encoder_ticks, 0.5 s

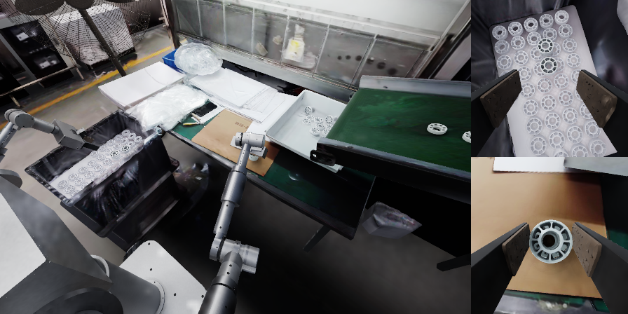R joints 156 -109 -73 -44 -8 66 12, 736 -82 52, 57 9 -82, 17 -98 1, 46. L joints 108 107 -116 -131 -29 86 19, 280 585 67, 49 -9 -87, -17 -99 0, 63. Camera 150 -406 814, 51 38 -77, 60 -80 0
3827,809,1218,1544,1956,2801,2181,46,3275,3270,724,558,1724,3023,2269,63

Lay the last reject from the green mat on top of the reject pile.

3832,810,1219,1560,1956,2789,2182,66,3274,3269,725,555,1725,3025,2265,64
